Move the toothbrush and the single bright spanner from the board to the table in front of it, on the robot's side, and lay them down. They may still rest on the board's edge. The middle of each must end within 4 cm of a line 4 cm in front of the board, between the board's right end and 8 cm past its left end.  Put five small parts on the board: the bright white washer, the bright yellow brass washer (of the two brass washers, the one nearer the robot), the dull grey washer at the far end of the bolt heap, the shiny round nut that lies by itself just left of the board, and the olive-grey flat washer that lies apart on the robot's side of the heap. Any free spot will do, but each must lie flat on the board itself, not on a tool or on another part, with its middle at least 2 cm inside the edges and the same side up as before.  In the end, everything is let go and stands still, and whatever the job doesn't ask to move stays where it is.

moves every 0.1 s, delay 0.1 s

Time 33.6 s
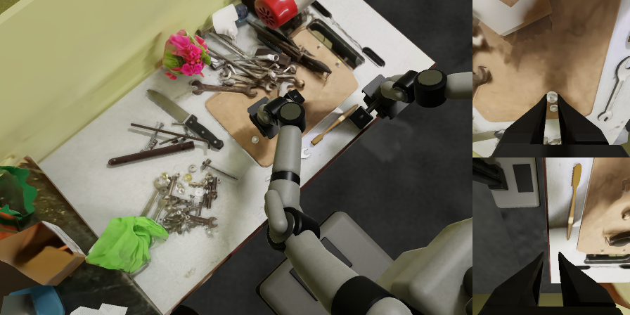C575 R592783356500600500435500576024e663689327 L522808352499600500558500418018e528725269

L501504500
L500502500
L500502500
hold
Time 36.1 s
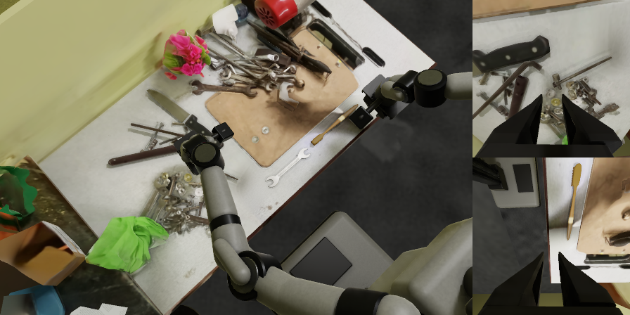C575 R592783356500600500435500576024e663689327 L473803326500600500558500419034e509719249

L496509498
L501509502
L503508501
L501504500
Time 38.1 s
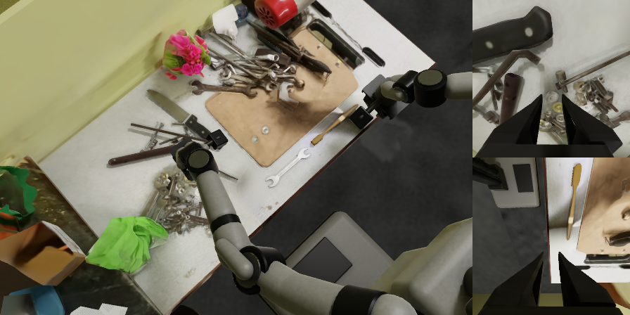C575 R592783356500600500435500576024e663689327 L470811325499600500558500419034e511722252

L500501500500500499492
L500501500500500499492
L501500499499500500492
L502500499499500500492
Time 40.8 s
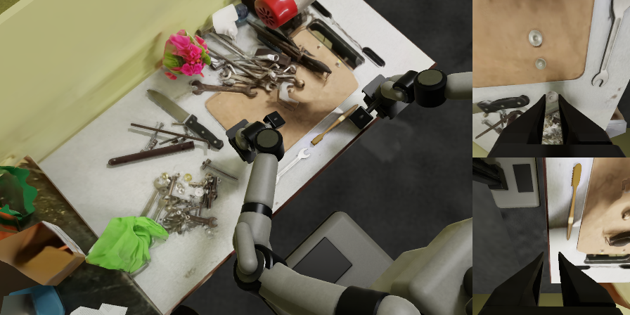C575 R592783356500600500435500576024e663689327 L510801334499600499559500419022e512722252

L532509509
L514512504
L503516499
L500515498
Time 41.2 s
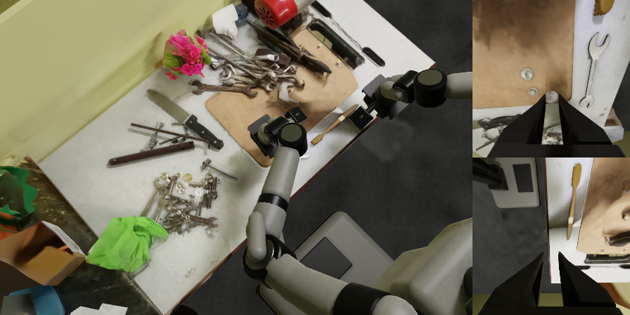C575 R592783356500600500435500576024e663689327 L521805338500600500558500418022e516725256

L500511499
L503506502
L502504502
L501503501
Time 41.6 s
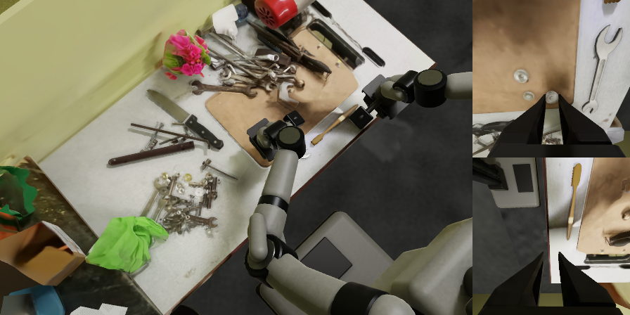C575 R592783356500600500435500576024e663689327 L521809337500600500558500419022e517727256

L500502501
hold
hold
hold
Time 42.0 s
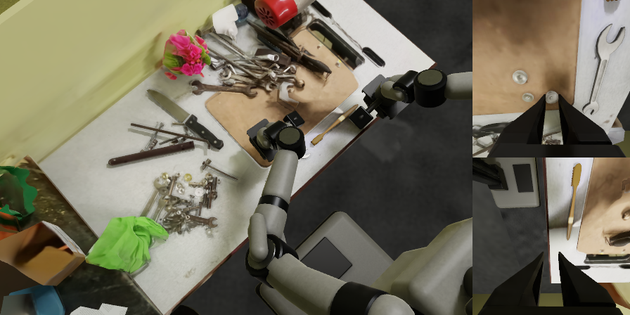C575 R592783356500600500435500576024e663689327 L521809337500600499558500419022e517727256

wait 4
L500500500500500500514
L500500500500500500510
L500498500500500500506
L500496500
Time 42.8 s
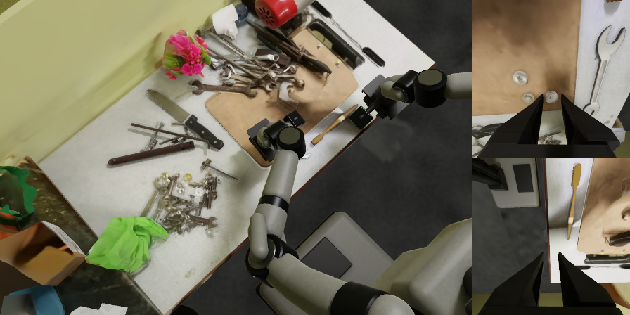C575 R592783356500600500435500576024e663689327 L521809337499600500558500419032e517727256

L500487500
L499480499
L487479496500498500500
L476484491499496500500
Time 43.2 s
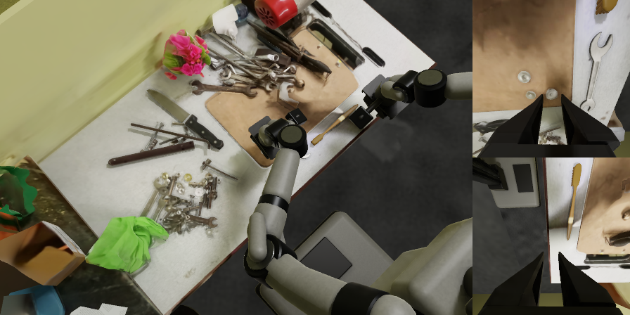C575 R592783356500600500435500576024e663689327 L522805338500600501557501418032e516725255

L457492482499493500500
L443495479499491501500
L433497476499490501500
L432498475499490500500
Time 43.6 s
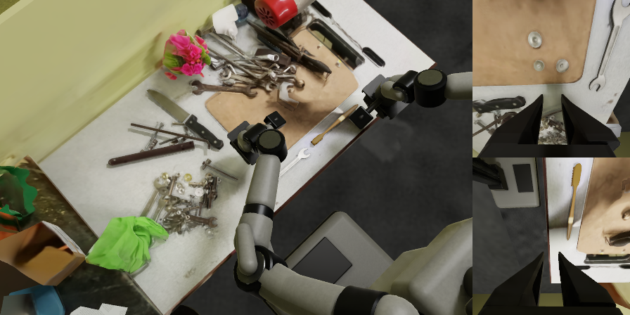C575 R592783356500600500435500576024e663689327 L506802332500600500564500423032e511722250

L431498474500489500500
L432499474499489500500
L442500477499491500500
L452501481499492500500
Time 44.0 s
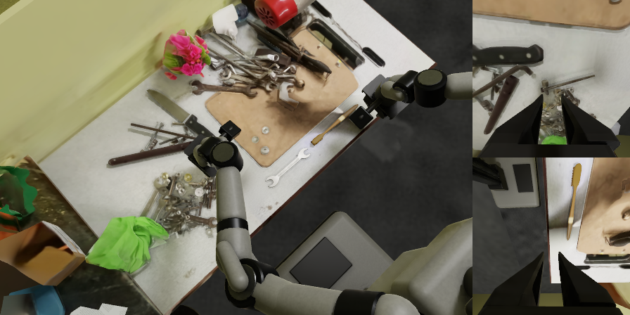C575 R592783356500600500435500576024e663689327 L476803322500600500575500434032e507720245

L471504488500495500500
L486507494
L498509500
L501511501
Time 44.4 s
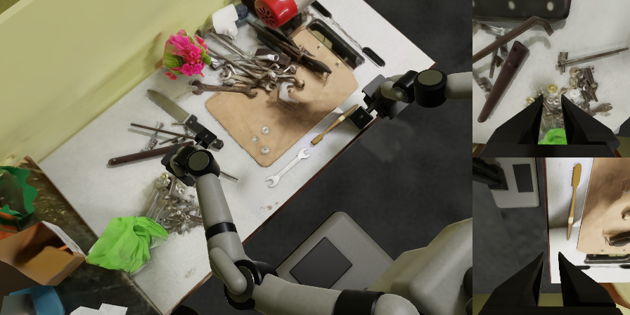C575 R592783356500600500435500576024e663689327 L468804319499600500578501437032e507720245

L500507500
L501503502
L500499502
L499498502
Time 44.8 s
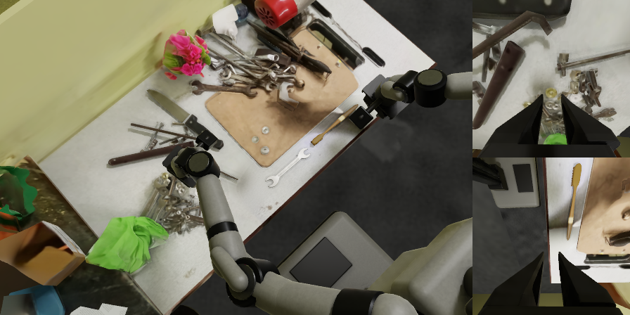C575 R592783356500600500435500576024e663689327 L468807319499600499578500437032e508722246

L499498501
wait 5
L498500500
L498501500
L499503500
L500506501
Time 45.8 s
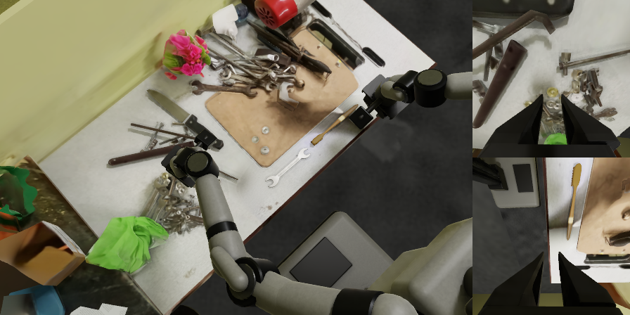C575 R592783356500600500435500576024e663689327 L467807319499600500578500438032e508722247

L501508501
L502509500
L502509500
L501508500
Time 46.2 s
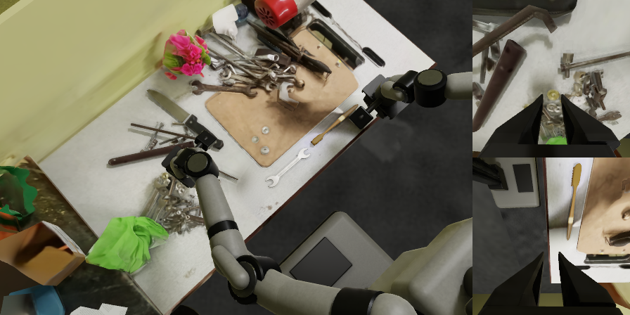C575 R592783356500600500435500576024e663689327 L467809319499600500578501438032e509723248

L501506500
L501504500
L501503500
L501502500
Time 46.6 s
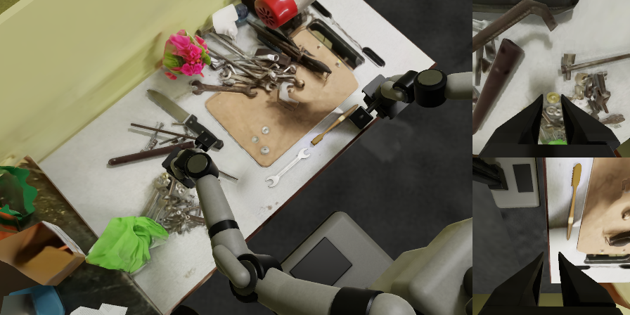C575 R592783356500600500435500576024e663689327 L467810319499600500578500438032e509723248

hold
hold
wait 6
L501500501500500500495
L501499501500500500495
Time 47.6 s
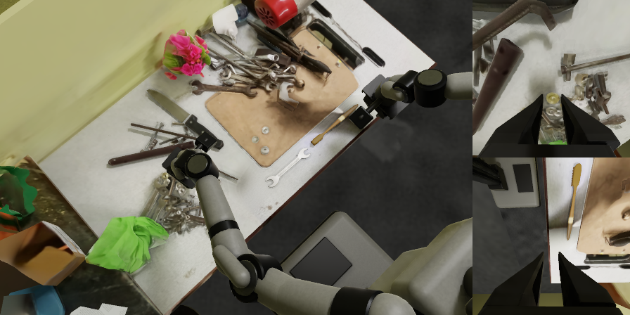C575 R592783356500600500435500576024e663689327 L467811319499600500578500438031e509724248

L500499500500500500492
L499499499500500500492
L499499499499499500492
L500499500500499500492
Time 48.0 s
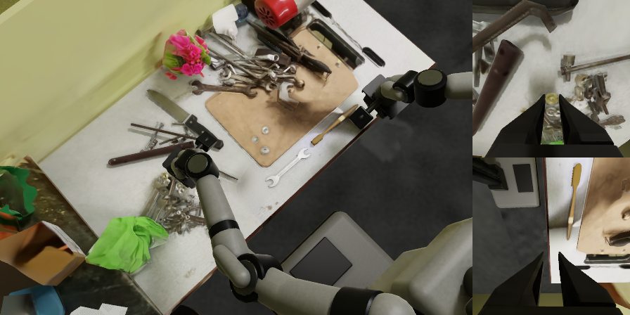C575 R592783356500600500435500576024e663689327 L467811319499600500578500437024e509724249

L500499500500500500495
L499499499499500500495
L499499499500500500506
L499497499
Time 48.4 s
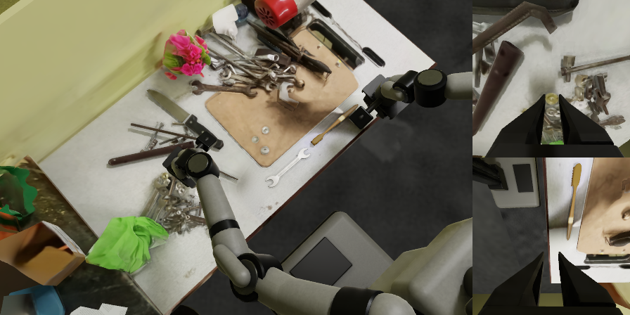C575 R592783356500600500435500576024e663689327 L467811320499600500578501437024e509724249

L499495499
L498486498
L498480497
L497476498
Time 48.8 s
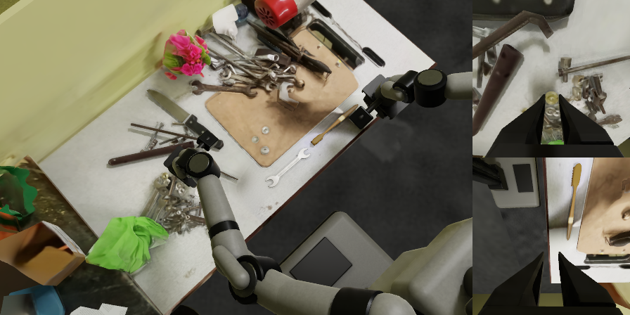C575 R592783356500600500435500576024e663689327 L468809320500600500578500437024e509723247

L496476498
L505486500
L511494502
L529498510499501499500
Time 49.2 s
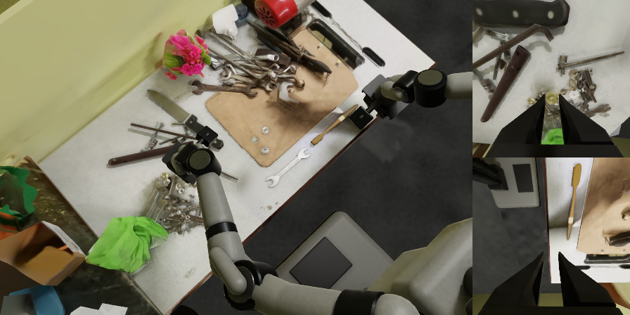C575 R592783356500600500435500576024e663689327 L469802321499600501578501437024e507720245

L543498517
L556498524500503499500
L561498528500504499500
L562499527500504500500
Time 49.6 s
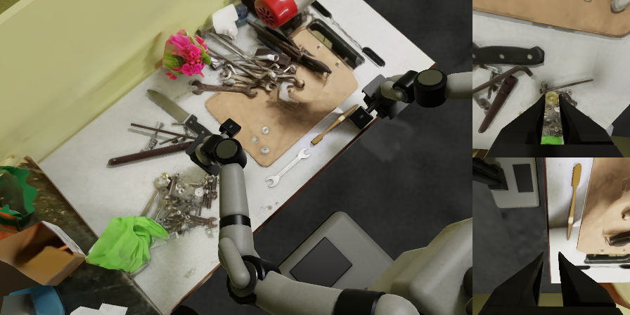C575 R592783356500600500435500576024e663689327 L486802326500600499577500436024e509721248

L561498527500503500500
L562497528501503500500
L561497528501503500500
L557499526500504500500
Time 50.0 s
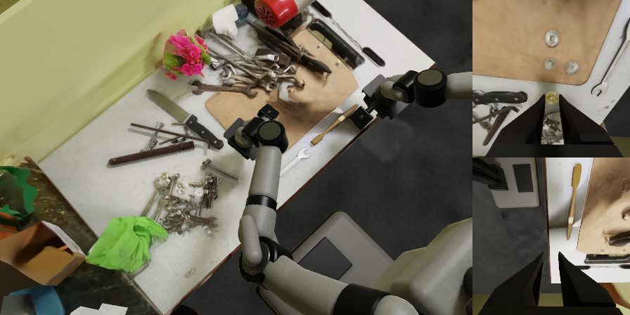C575 R592783356500600500435500576024e663689327 L510801337499600500574500433024e515723256

L554502523500503499500
L536507514
L523511508500501500500
L508514501
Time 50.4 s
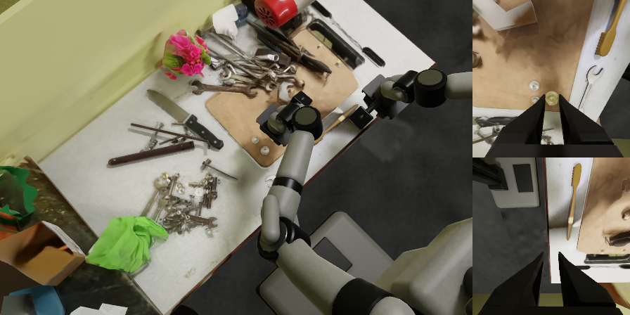C575 R592783356500600500435500576024e663689327 L529802345500600501571500430024e523726265

L502516498
L500513498
L501510500
L500506501
